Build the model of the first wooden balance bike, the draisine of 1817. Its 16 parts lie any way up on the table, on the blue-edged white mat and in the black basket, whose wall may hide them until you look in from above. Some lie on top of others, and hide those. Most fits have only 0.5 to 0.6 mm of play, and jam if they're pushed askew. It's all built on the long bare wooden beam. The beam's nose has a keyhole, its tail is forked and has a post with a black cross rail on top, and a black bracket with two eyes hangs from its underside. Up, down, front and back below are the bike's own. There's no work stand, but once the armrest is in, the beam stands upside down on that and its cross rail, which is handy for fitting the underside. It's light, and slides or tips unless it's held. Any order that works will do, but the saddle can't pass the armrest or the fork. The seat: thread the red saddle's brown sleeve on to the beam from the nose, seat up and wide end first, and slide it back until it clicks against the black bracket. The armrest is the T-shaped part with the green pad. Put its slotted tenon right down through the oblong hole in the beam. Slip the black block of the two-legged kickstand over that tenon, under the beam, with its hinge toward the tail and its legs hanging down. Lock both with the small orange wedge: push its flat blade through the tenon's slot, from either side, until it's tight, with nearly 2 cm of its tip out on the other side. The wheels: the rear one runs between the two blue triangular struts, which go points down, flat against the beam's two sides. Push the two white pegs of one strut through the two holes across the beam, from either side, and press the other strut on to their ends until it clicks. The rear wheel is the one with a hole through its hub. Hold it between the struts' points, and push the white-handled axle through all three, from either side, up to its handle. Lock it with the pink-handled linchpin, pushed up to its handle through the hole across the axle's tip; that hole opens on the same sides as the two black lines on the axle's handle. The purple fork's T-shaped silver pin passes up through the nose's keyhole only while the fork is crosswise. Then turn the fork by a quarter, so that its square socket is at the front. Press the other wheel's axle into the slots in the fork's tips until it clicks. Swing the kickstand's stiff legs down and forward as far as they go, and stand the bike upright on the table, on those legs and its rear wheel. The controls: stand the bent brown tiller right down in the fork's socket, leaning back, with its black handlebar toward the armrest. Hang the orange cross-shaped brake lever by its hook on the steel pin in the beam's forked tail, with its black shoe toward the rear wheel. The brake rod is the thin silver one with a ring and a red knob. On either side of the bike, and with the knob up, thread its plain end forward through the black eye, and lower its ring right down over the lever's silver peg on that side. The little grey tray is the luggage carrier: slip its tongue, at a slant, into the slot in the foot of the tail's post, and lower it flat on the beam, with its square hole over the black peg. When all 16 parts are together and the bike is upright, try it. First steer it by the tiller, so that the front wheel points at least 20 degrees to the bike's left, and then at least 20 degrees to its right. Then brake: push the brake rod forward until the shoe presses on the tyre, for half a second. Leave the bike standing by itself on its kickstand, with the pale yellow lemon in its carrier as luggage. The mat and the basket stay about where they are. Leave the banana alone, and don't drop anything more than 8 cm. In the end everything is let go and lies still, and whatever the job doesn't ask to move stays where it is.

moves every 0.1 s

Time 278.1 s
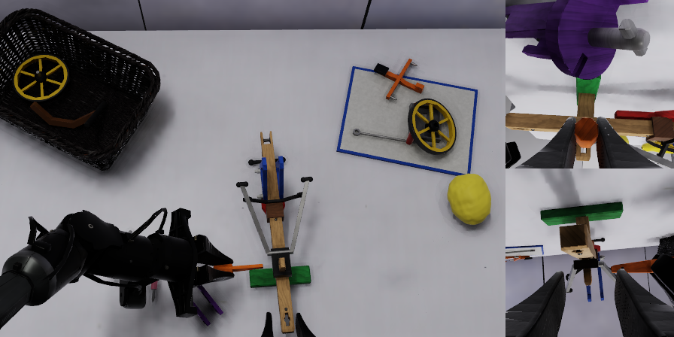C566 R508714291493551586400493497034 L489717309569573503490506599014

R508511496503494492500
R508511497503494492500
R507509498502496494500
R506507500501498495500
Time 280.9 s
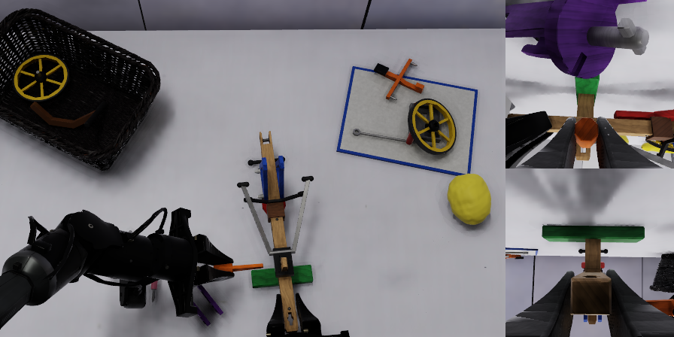C566 R510721300494550587400501492018 L489717309569573503490506599014

R495502501499500502481
R495502501499500502483
R495501501499500502483
R496501501499500502483
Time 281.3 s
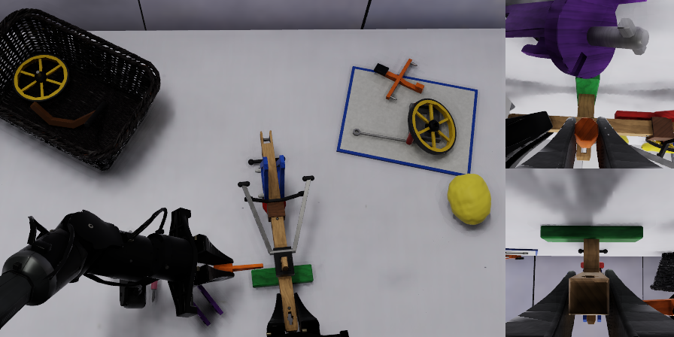C566 R510721300494550587400501492018 L489716309569573503490506599014

R496502500
R497502500
R498501499
R499501499
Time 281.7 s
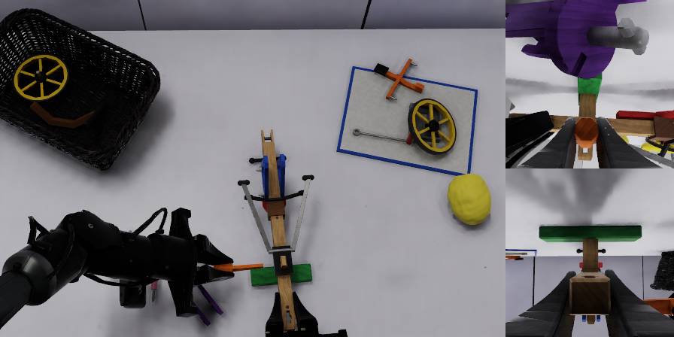C566 R509721300493549587400500492018 L489716309569573503490506599014

R499501499
R499501499
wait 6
L503500500
L506500501500501501490
L506500501
L506500503
L505501503
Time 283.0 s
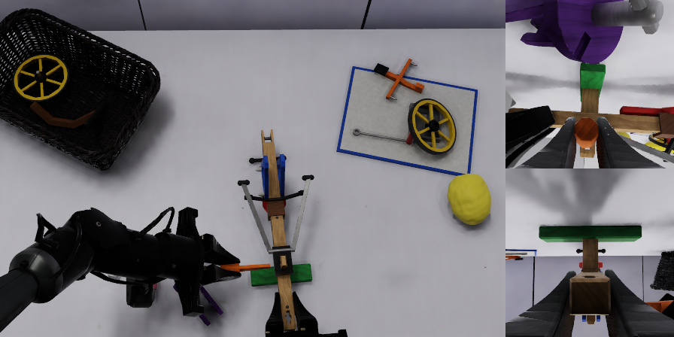C566 R509721300493549587400500492018 L492716309569572502490507599014

L504501503
L504502503502500502490
L504502504503500502490
L503502505503500502490
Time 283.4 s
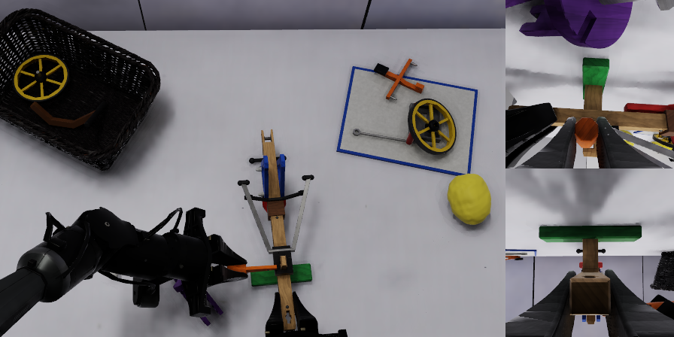C566 R509721300493549587400500492018 L494716309569572501492506599013

L500502505
L499502505
L498502505
L498502505
L498501504
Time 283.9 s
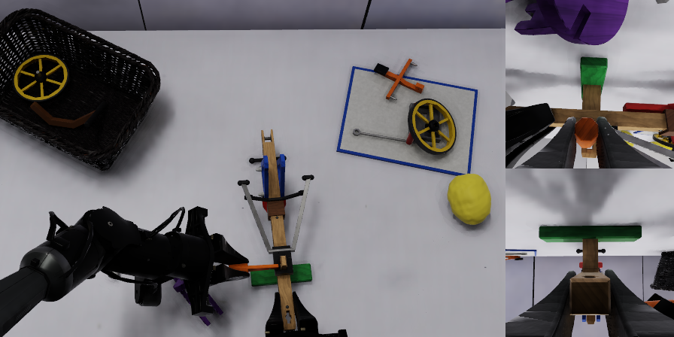C566 R509721300493549587400500492018 L494716309569573502492505600013

L498501503
L499501502
hold
hold
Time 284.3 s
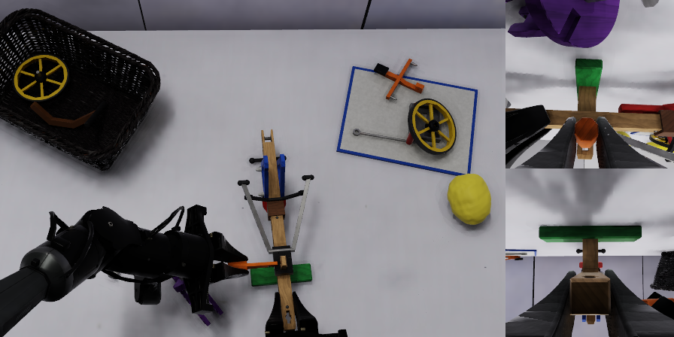C566 R509721300493549587400500492018 L494716310568573503491504599013

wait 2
L501500500
L503500500
L506500501
L507500501
L508500502
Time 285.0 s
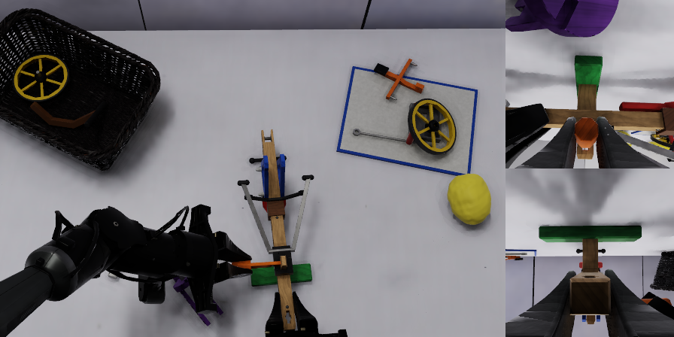C566 R509721300493549587400500492018 L496716310568573503491504600013

L509500501
L506500501
L506500501
L507500501
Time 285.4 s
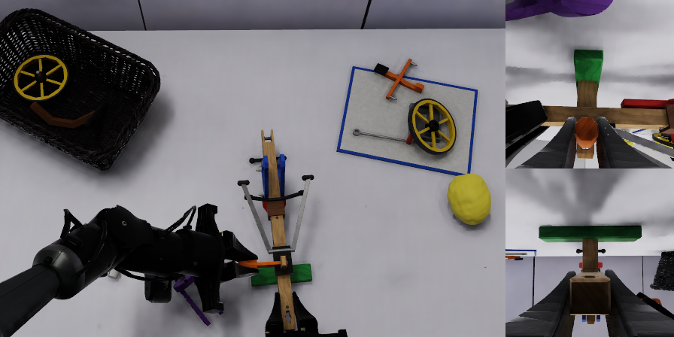C566 R509721300493549587400500492018 L498716310568573503491504600013

L506500501
L504500500
hold
hold
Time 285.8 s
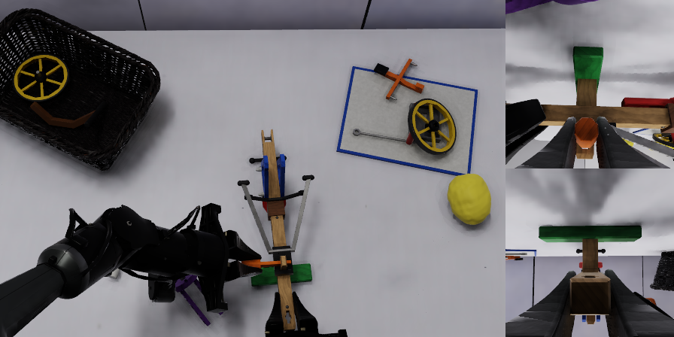C566 R509721300493549587400500492018 L499716311568574503491504600013

hold
L503500500
L506500501
L508500501
L508500501
L507500501
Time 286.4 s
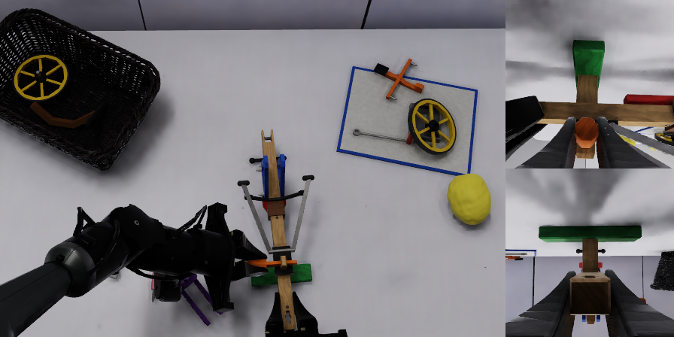C566 R509721300493549587400500492018 L501716311568574503492504600013

L506500501
L506500501
L507500501
L507500501
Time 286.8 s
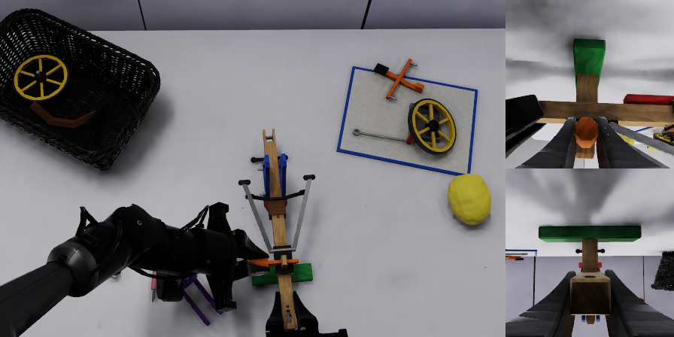C566 R510721300494549587400500493018 L502716311568574503491504600013

L506500500
L505500500
L505500499
L505500499
L505500499
L505500499
L505500499
L505500499
L505500499
L505500499
L505500499
L505500499
L506500499
L507500500
L508500500
L509500500
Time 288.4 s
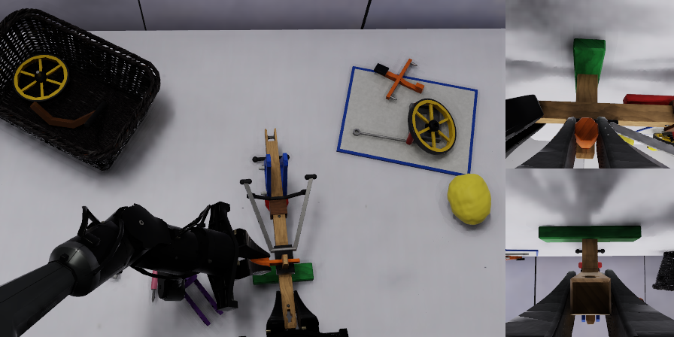C566 R510721301494549587400500493018 L502716311567574504491504600013

L508500500
L507500500
L507500499
L507500499
L507500499
L507500499
L507500499
L507500499
L507500499
L507500499
L507500499
L507500499
L507500499
L504500500
L501500500
hold
L501500500500500500514
L501500500500500500511
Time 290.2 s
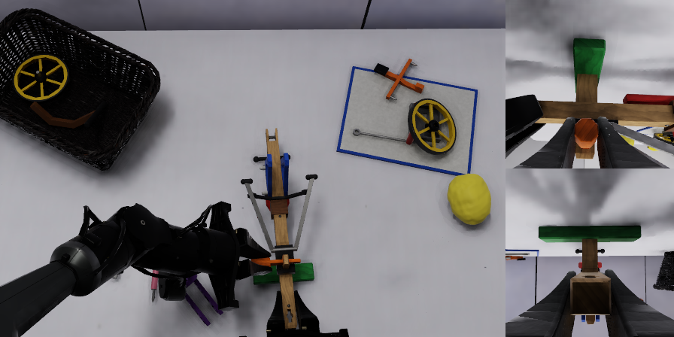C566 R509721300493550587400499493018 L503716311567574503491503600019

L501500500499500500508
R503500502
R505501502
R505501502
